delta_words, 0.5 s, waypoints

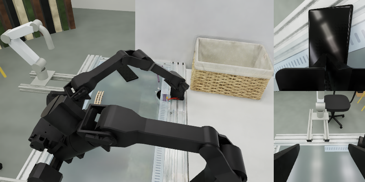R -228 499 331, -76 64 11, 15 0 99, 86. L -278 749 605, -34 92 -19, 54 36 76, 0. Camera 774, 0 65 76, 100 -1 0

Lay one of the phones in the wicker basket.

R right 0 L right 54 down 7 away 31 tipaway 1 tipright 1
